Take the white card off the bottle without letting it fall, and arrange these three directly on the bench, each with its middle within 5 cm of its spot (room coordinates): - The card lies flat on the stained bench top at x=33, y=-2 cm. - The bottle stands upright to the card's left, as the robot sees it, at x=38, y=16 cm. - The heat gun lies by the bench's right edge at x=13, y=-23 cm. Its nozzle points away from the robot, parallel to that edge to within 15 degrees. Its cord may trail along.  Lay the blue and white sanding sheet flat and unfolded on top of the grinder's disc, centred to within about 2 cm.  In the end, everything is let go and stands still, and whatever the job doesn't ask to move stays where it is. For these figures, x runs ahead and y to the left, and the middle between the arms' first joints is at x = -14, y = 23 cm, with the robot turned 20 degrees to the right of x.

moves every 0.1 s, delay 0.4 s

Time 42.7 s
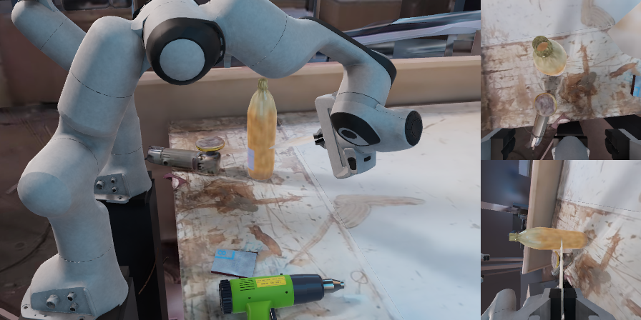C528 R546632515448546572529589465002e473548449 L490598576497600502504502400078e372538560

R501533477495501491499
R501535475494500491499
R502539472493500490499
R501532477495500492499
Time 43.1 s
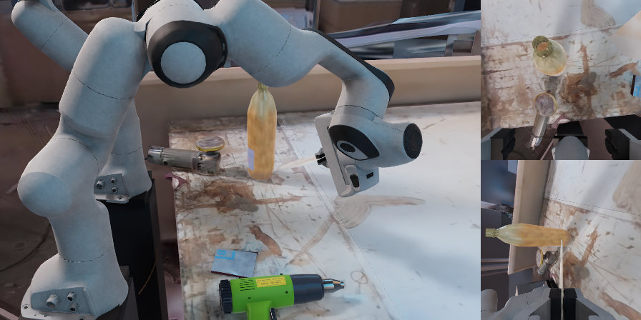C528 R548642508452553570534585459002e475549448 L490598576497600502504502400078e372538560

R501533477494500492499
R502535476494500491499
R502538473493500490499
R501539477494500491499
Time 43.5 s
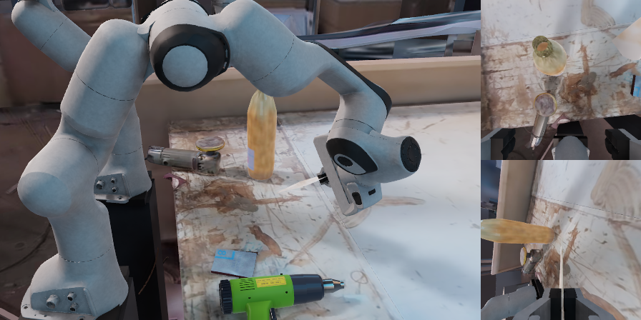C528 R549653501455560566539580453002e476551448 L490598576497600502504502400078e372538560

R499539482495500493499
R498532490497499495499
R498527495498499496499
R499516497499499496499
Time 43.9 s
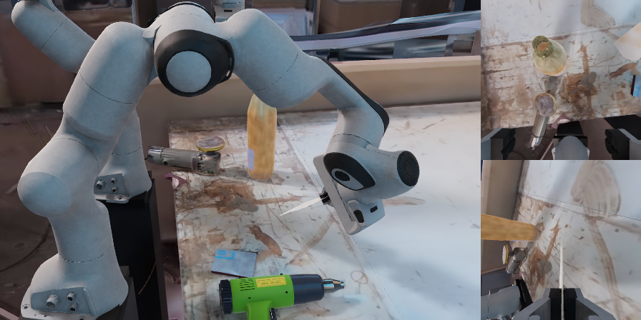C528 R550663494460567563543574448002e478553447 L490598576497600502504502400078e372538560

R500509498499499496499
R501503498499499496499
R501501498499499496499
R501501498499499496529 L502501501500497500477
